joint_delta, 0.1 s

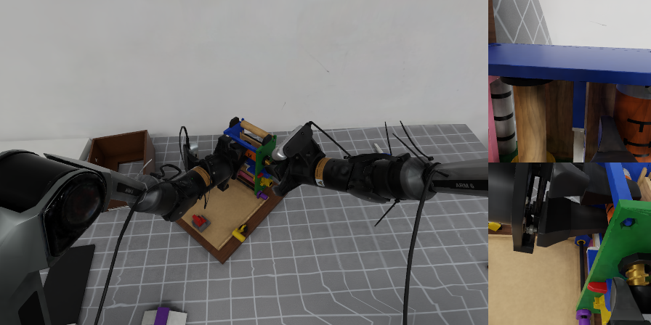R joints 29 108 -56 -42 -23 28, 405 -16 134, 57 62 -53, 75 -66 4, 23. L joints -22 122 -52 24 -53 -104, 456 51 132, 74 -65 -19, 14 -12 98, 28. Camera 11 38 597, 66 2 -75, 0 -100 -3

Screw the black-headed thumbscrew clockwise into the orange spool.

R461521469308443754477 L500500500500500501472
